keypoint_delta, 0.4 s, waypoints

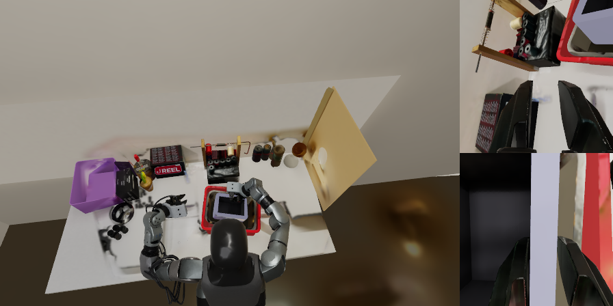R 35 1125 457, -57 82 -2, 5 6 100, 21. L -176 984 393, 56 49 67, 21 70 -68, 21. Camera 1227, 2 84 54, 100 -2 0

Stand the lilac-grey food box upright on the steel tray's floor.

R501515499501502522499499479 L500500499501503497499496504
